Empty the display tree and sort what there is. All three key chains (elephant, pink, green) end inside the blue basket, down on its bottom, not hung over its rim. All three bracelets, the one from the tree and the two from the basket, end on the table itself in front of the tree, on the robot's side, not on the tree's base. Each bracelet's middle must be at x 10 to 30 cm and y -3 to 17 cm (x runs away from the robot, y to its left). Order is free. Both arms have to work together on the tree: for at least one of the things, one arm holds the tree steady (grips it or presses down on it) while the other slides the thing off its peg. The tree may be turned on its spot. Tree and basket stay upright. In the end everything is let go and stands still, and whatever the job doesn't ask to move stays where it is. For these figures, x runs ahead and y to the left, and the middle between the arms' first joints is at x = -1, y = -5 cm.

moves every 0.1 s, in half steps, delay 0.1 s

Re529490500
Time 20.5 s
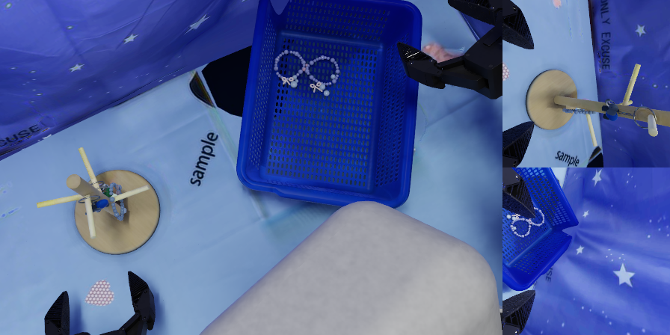C579 R559696342447557563576499565093e599688230 L444729256476556579596499529092e482659129

Re556480501
R507500499e568472499
R507502499e568468499
R507502499e565466500
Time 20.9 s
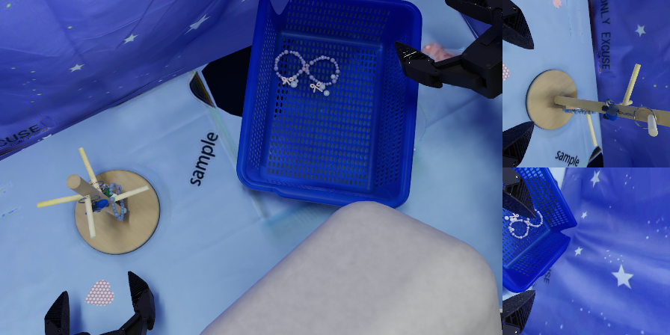C579 R558695342447557563576499565093e609684230 L444729256476556579596499529092e482659129

R509502500e563462502
R509504500e563460502
R509504500e560456503
R507504499e557454504
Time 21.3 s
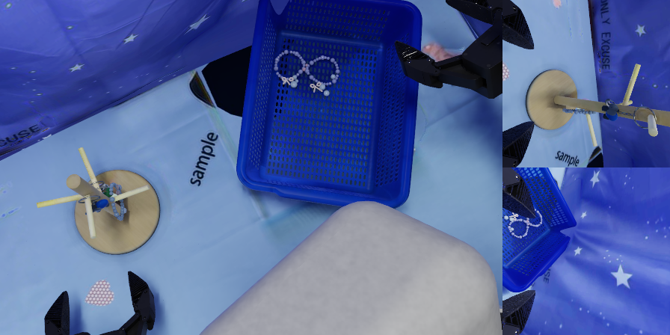C579 R558695342447556563576499565093e621676231 L444729256476556579596499529092e482659129

R507504499e555450505
R507506499e554448506
R507508499e551446507
R505506498e548444510
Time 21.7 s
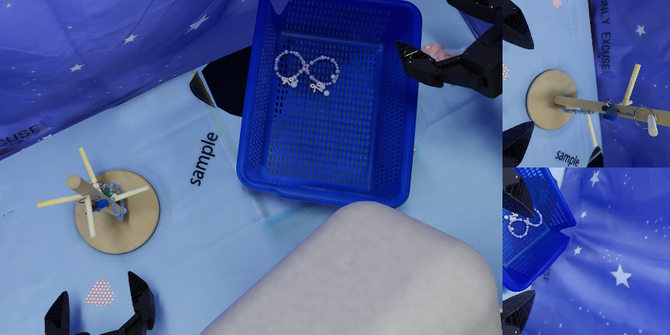C579 R558695343447556563576499565093e632667232 L444729256476556579596499529092e482659129

R504506495e532458507
R505506498
R503504499
hold
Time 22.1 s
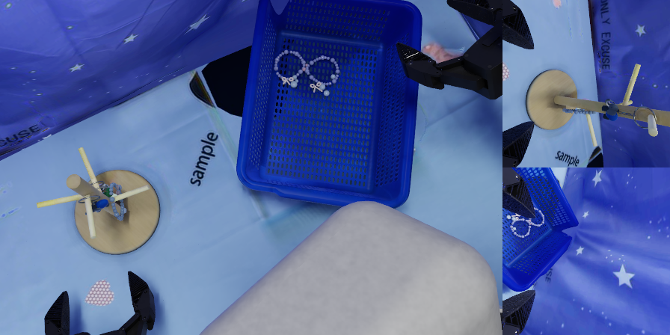C579 R559696342447557563576499565093e638660233 L444729256476556579596499529092e482658129

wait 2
R476504485503496503500 L500484500500506500500
R451508467504492506500 L500468500500510500500
R435514454501488507500 L498460499499512502500
R456510470502492505500 L498474499499508502500e456482487
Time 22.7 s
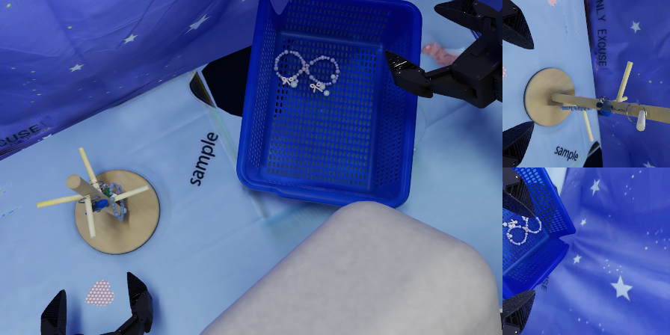C579 R553696339444554562574499568093e637660231 L445725256480556580597499524092e480657128

R458510471502492505494 L498472499499508502500e453480488
R447510461503490508493 L501466498497514501500
R435512454502488510494 L500460500497514501500
R457512468500492504500 L496472500499508502500
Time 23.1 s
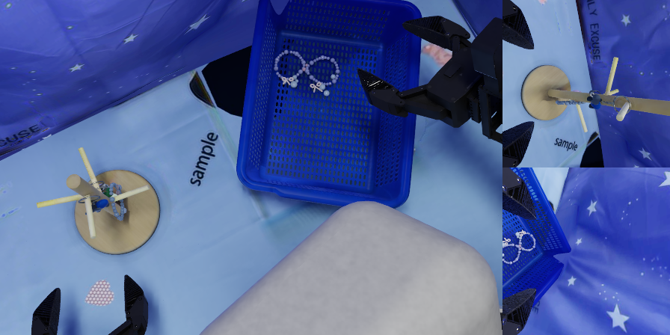C579 R543697333437549560569501572088e637660228 L445719256487557581599499517092e473653125

R457510468500492504500 L497472501502508501500
R447508466504490506500 L500468500500512500500
R436512456505488509500e502498505 L498462499499512502500
R459510469502492505500e506496507 L496472500499508502500
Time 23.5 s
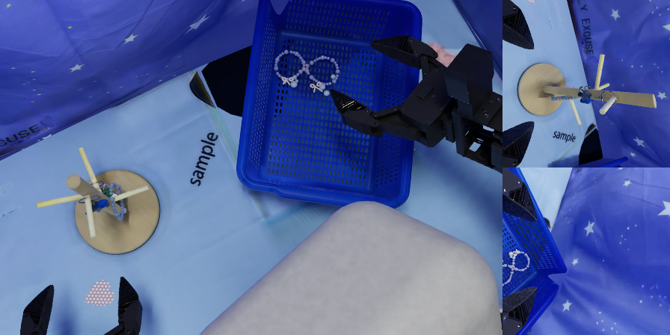C579 R532698326431545557565502576086e636661228 L445713256493557582600499510092e469651124

R460516467500492504493 L497474501499508502500e470488498
R449510467504490506493 L500468504499512502500e463488499
R438514457503488508494 L498464504499514502500
R459508473502492505500 L497474503499508502500
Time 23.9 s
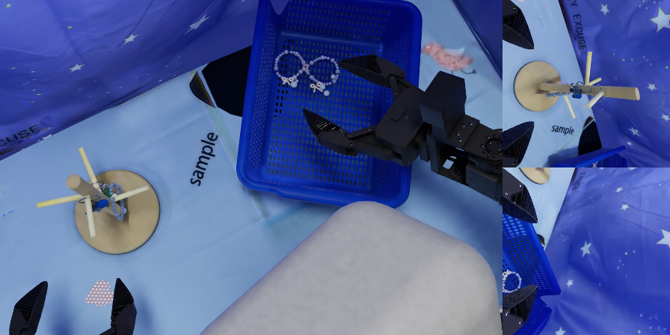C579 R523700319426540553559503580081e636662229 L446707257499558582600499502092e464649124

R458510471500492504500 L494474504498508504500
R447508468504490506500 L499468508499512502500
R436512456506488507500 L496462509501512503500e458494506
R458508471503492503500 L495474507501508503500e466488502
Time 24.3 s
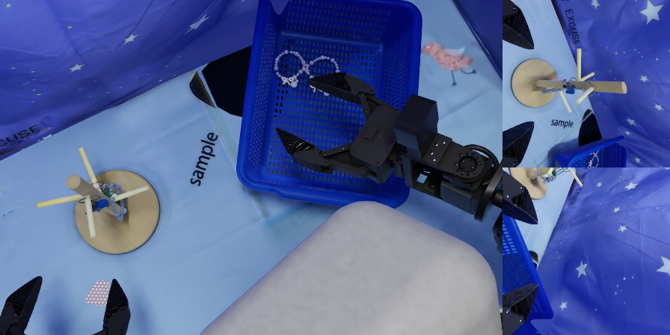C579 R513702313421536549554504584079e634665230 L446702257505559581600499495092e460649124

R458508471502492505493 L496478509499508502500
R448508468505490509493 L501474513497512501500
R437514459503488508494 L496466520501514503500
R458508472502492505500 L494476515501508503500
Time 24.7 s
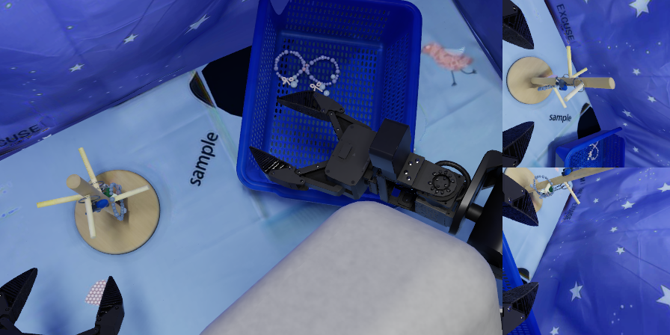C579 R503703306416530545548503588074e630669232 L446697259511560580599499487092e453648126

R456504472502492505500 L494480513499508502492e455492513
R446508465504490506500 L499476517499512502492e444488519
R436508456505488509500 L493472521500512504493
R458508472502492505500 L494480515501508503500
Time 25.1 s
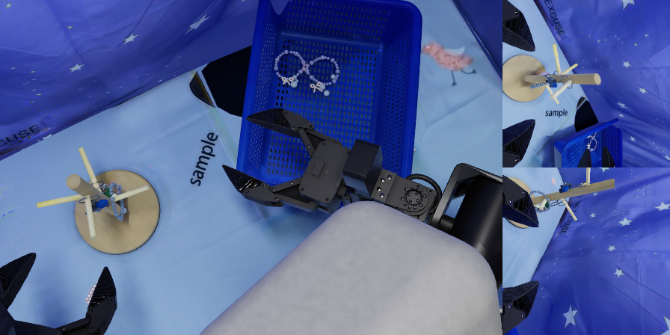C579 R493705300412526540543503590073e626673233 L446692262516560578598499480087e444648130

R458508472502492505493 L495482517501508503490
R446506465506490507493 L497482521498510499490
R434510456503488508494 L495476526499512502492e434484534
R456508470502492505500 L491482520501508503500e454478521
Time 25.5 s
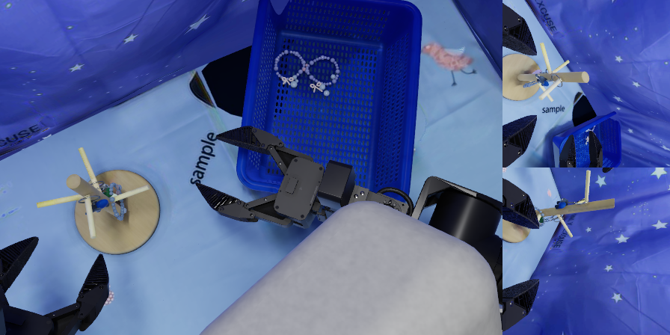C579 R483706294409520535537503593067e620678233 L446689266522560577596499473077e435649135

R458506472504492506495 L493486521499508502490
R447508466506490507500 L499484526497512501491
R439510460504488506500 L495480531499512502492
R458506471502492505500 L497488521499508502500
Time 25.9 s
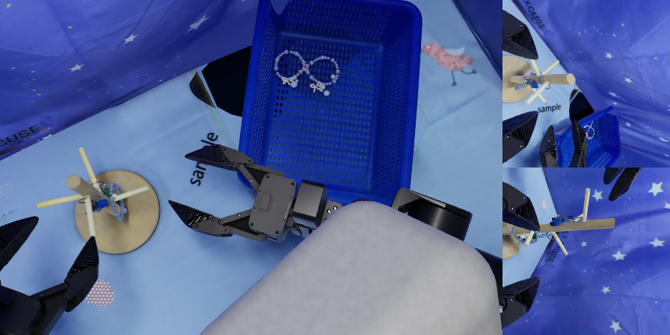C579 R473708287406515530531502595063e614682234 L446685271527561575594500466068e425645141

R466504478502494505500 L499492517500508500489
R467506477503494503500 L501492518500508500490
R467504477503494503500 L497492516500506500493
R473502482503494503500 L499492513
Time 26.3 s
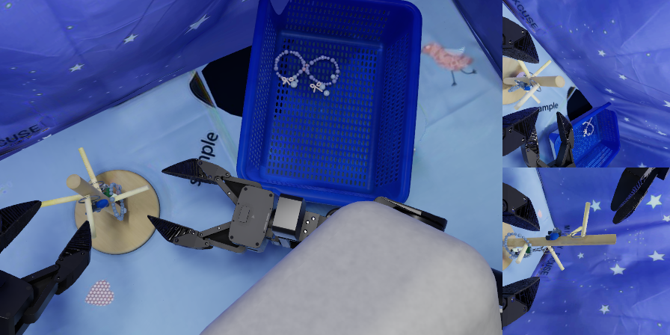C579 R466709283404512526527502596062e608685234 L445683274531561573592500461059e419642146

R478504486 L500494511500504500500
R483502488502496501500 L500496511e484482512
R485500489 L499498508
R486502492502496501500 L500500504498502499500
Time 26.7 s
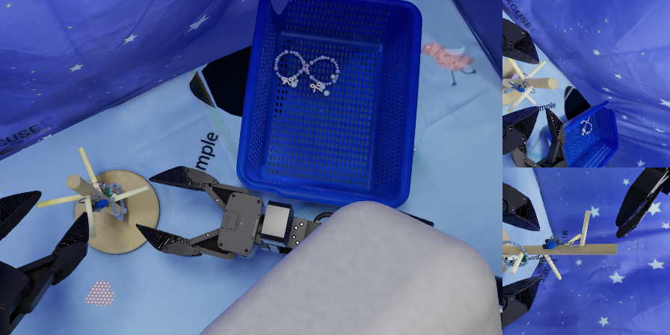C579 R463709280403510524524501597062e605686234 L445682276532561572591500459058e416640149

R487502490 L500498504
R488502493501498503500 L499496506500502500500
R488500493 L499496506
R492502494e499502513 L500498504500502500500
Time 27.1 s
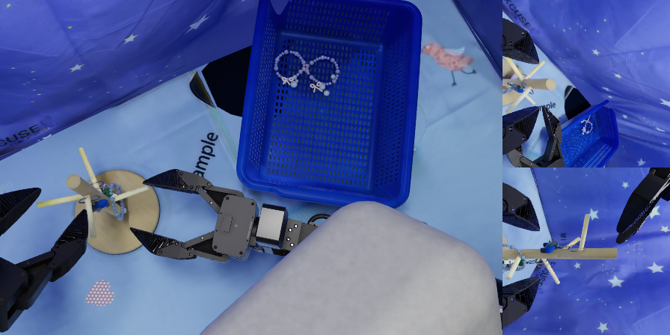C579 R460710279403509523523501597062e604687235 L445682277533561572591500458058e415638150

R495500496e501500513
hold
hold
hold
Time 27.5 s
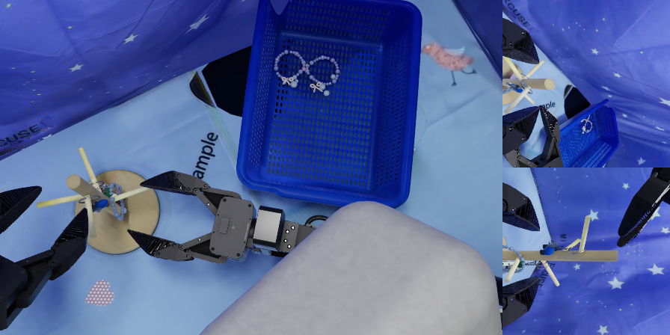C579 R460710278403509523523501597062e604687236 L446682278534561571590500457058e414638151

L505510513500500500486
L509518524500500500486
L513522521498502499490
L511518516
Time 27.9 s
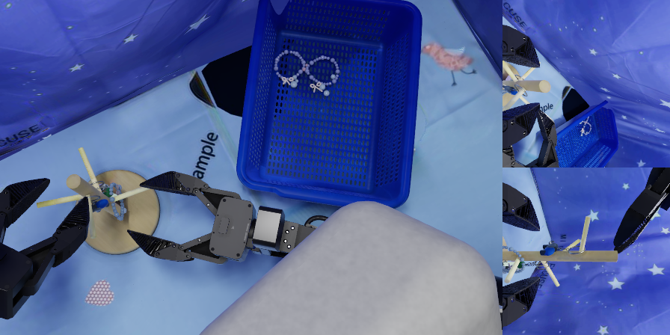C579 R460710278403509523523501597062e604687236 L446683281534561572590500457047e411636154

L507516514
L505510509
L505508504500500500494
L505508509500500500494
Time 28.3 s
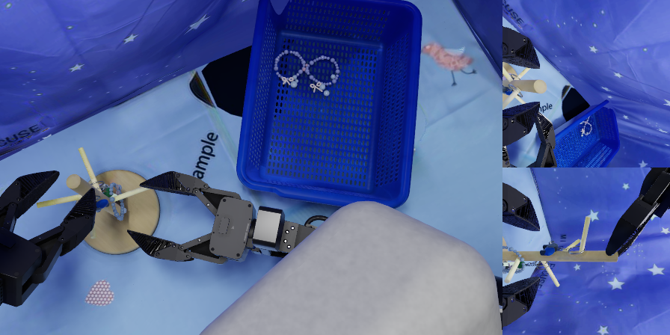C579 R460710278403509523523501597062e604687236 L448686284534561571590500457044e408632157

L505510509500500500495
L505506504498500499460
L502504501498500499461
L500500500500500500472
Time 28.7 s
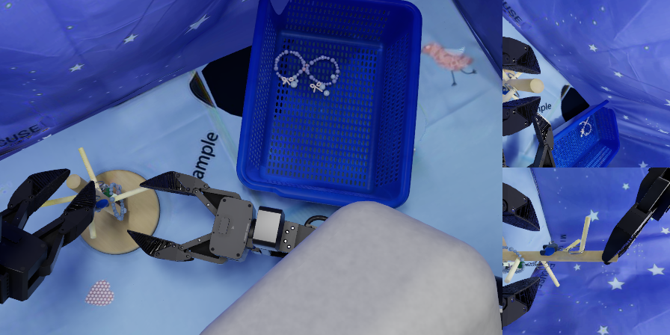C579 R460710278403509523523501597062e604687236 L449687285534561571590500457024e407631159

L500500500500500500483
L500502500500500500483
L500502500500500500483
L497500501500484500490
L497500501500470500490
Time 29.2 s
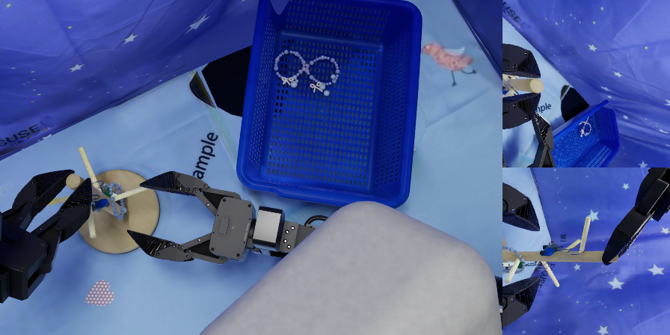C579 R460710278403509523523501597062e604687236 L448687285532561572591500459019e407631159

L503500499500468500490
L505502498500468500490
L504502500500468500490
L505502498498468499490
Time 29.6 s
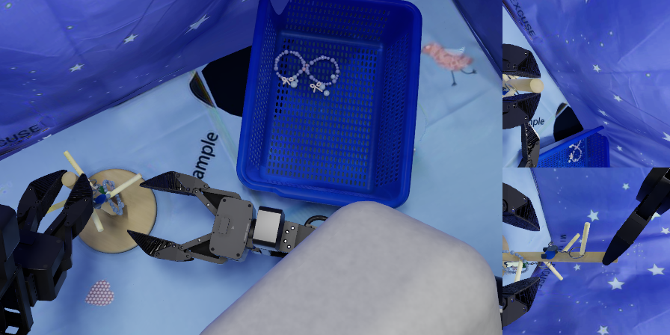C579 R460710278403509523523501597062e604687236 L446687286513561578599501484019e407630160

L505502498498468499490
L508502497498470499490
L509504495498470499490
L508508492498470499490
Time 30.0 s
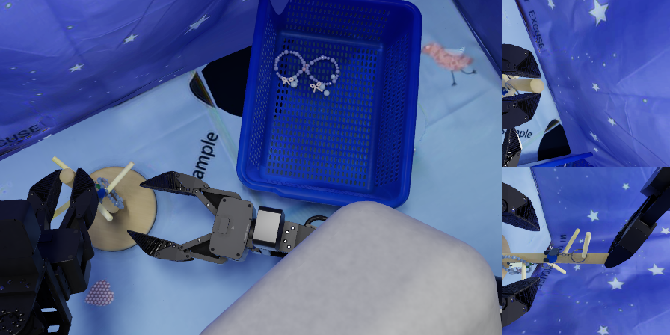C579 R460710278403509523523501597062e604687236 L445686287492560579600500510019e402622170

L510512491496470498490
L511510494496470498490
L514506498498486499490
L516506498
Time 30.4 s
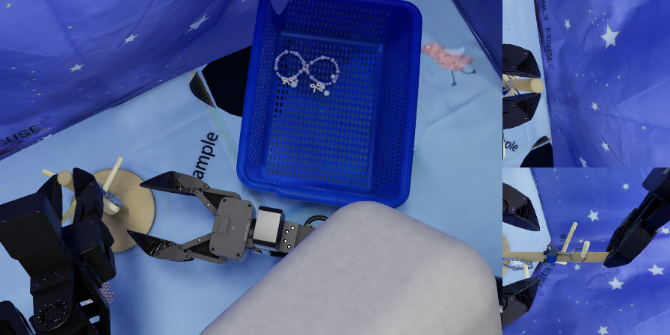C579 R460710278403509523523501597062e604687236 L445687286474561575595500532019e399611191

L505500498
L503500497
L503500497
L503500497
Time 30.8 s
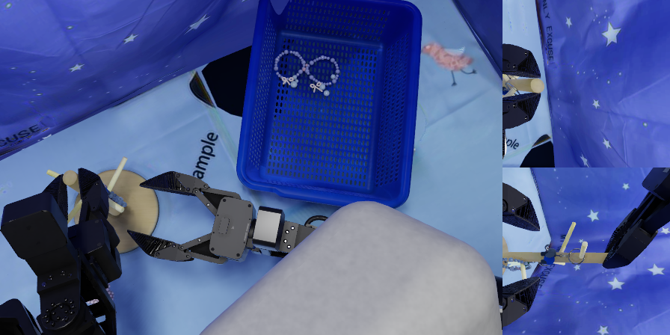C579 R460710278403509523523501597062e603687236 L445687286475561575595500532019e399611193

L503500499
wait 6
R471502507502500501492
R443506516502502501492
R435502517502502501494
R453502512
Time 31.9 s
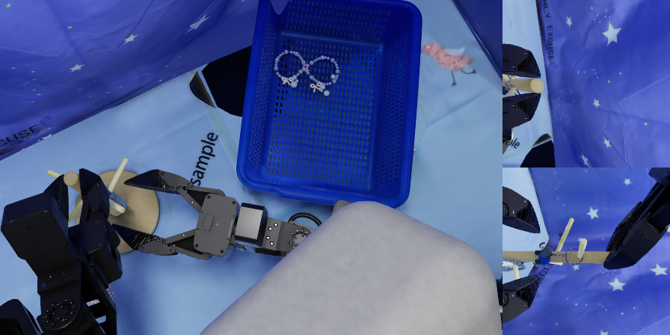C579 R453711280403508523523501597056e598689238 L446687286475561575595500532019e399611193

R467502510e477506533
R482502505501500498464e492502529
R494500499501498498464
R499500497500500500472
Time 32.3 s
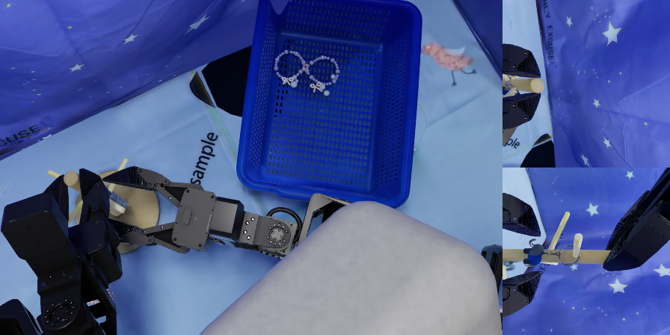C579 R447711282403509524524500597041e592691242 L446687286475561575595500532019e399611193

R500498500500500500485
R500498500500500500485
R498498499500500500485
R512490492
R524480485
R539478476500494500490
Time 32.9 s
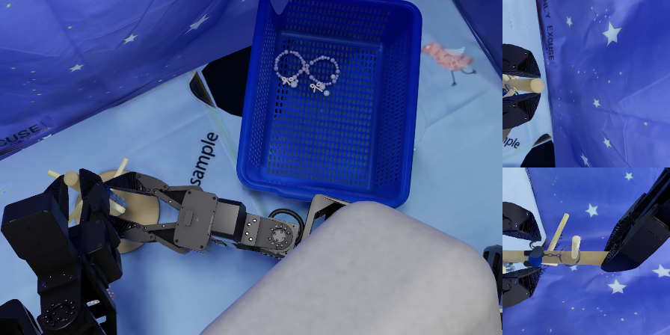C579 R448710281403509524524500597035e594690242 L446687286475561575595500532019e399611193

R543480473500490500490
R538486479500490500490e546484514
R530486482500490500490e537486514
R525486483502492501490
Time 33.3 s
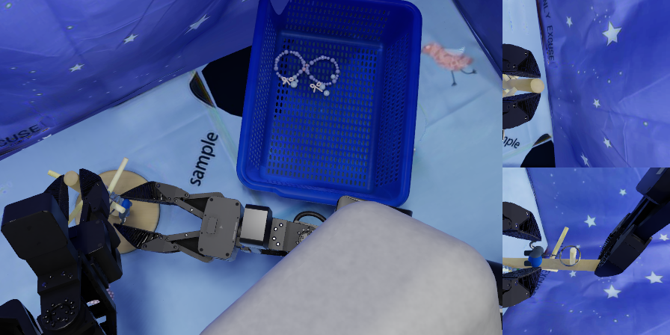C579 R456707276402509518518500598035e603688242 L446687286475561575595500532019e399611193

R521488487500494500490
R517494490500494500490
R514492493
R511494494500496500490
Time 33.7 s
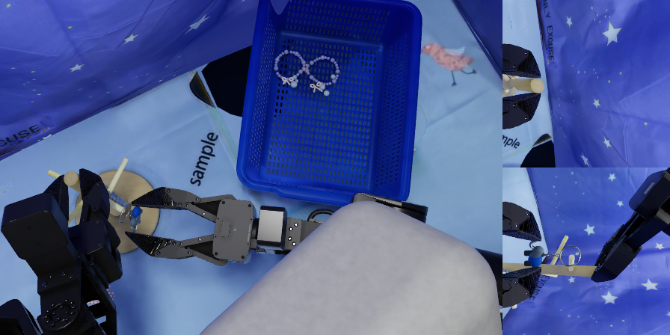C579 R460705274401509513513500599035e608686244 L446687286475561575595500532019e399611193

R510494493
R510494498
R509494495500496500490
R509494495
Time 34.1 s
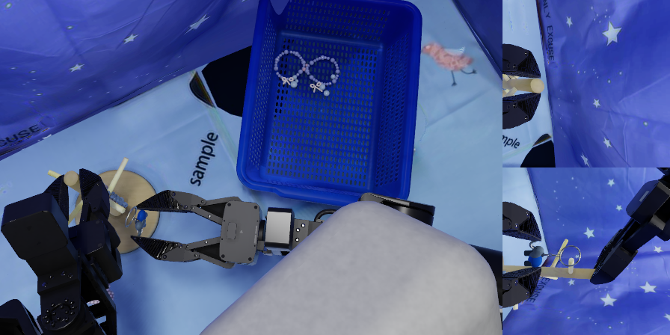C579 R462704272401509511511500599035e610685244 L446687286475561575595500532019e399611193

R505496498
hold
hold
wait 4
R527508514498500490490 L503500499500510500490
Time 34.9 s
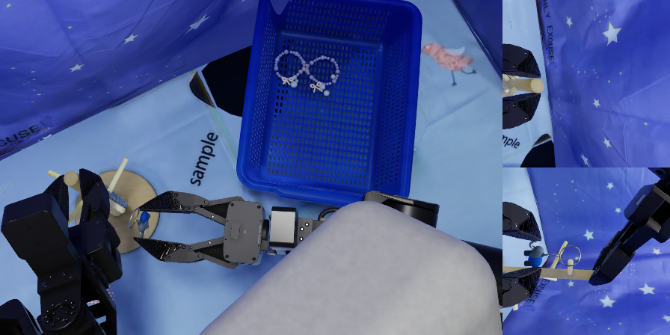C579 R463703272401509510510500599035e612684245 L446687286475561575595500532019e399611192

R553516528498500479490 L504500500500522500490
R560514533499500478490 L496500498500524500490
R557512530499500478490 L494500499500522500490
R561514531500500476490 L491500500500524500490
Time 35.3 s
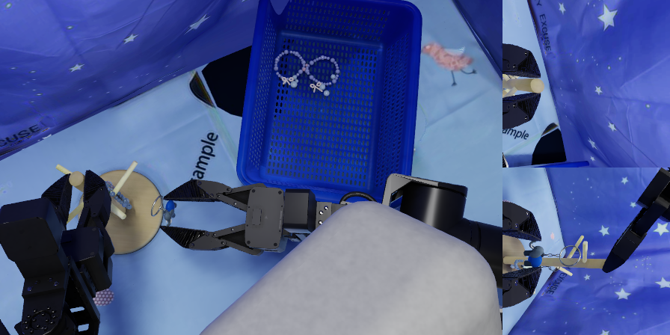C579 R473707277403523509510500600035e619679248 L448687286488562578599500516019e400615179

R556512531499500478490 L494500499500522500490
R556510531499500478490 L491498500502520501490
R560512533499500478490 L493500501502524501490
R558512532499500478490 L493500501500522500490
